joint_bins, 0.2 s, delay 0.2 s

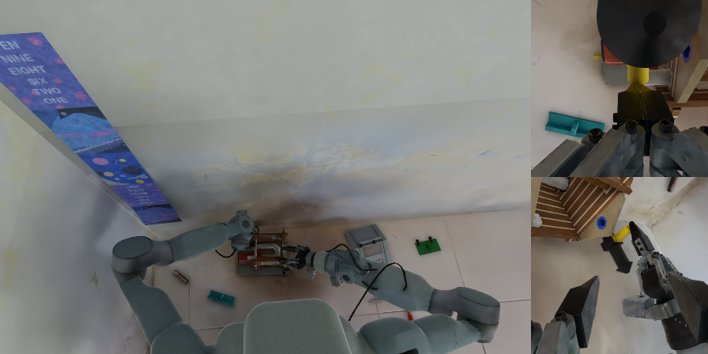R joints -42 27 -40 112 -114 7 7, 335 -32 263, 35 79 -51, -70 58 42, 56. L joints -3 -55 74 -93 -146 25 -63, 375 106 167, -5 2 -100, -7 -100 -1, 0. Camera 64 36 1572, 41 -3 -91, -8 -100 -1

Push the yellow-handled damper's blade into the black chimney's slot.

128 128 128 128 128 128 128 141 128 129 128 126 128 127 128 0
